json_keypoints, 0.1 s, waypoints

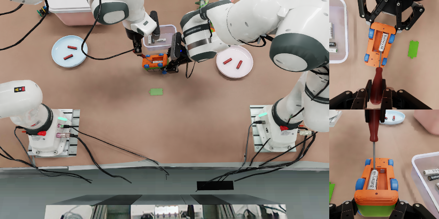R 286 -9 54, 9 73 -68, 99 -12 0, 61. L 294 100 156, -10 2 -99, -99 -11 10, 24. Camera -242 -14 1030, 28 0 -96, -2 -100 -1
{"right": {"points": [275.3, -95.8, 135.6, 245.9, -3.9, 53.6, 326.3, -13.5, 53.9]}, "left": {"points": [306.4, 97.1, 275.4, 272.7, 97.5, 158.2, 315.7, 102.5, 153.9]}}

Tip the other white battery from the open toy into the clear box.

{"right": {"points": [273.2, -100.3, 129.5, 262.3, -12.3, 46.0, 303.2, -17.0, 45.9]}, "left": {"points": [306.7, 115.8, 269.7, 282.7, 107.3, 152.0, 302.8, 109.4, 149.5]}}
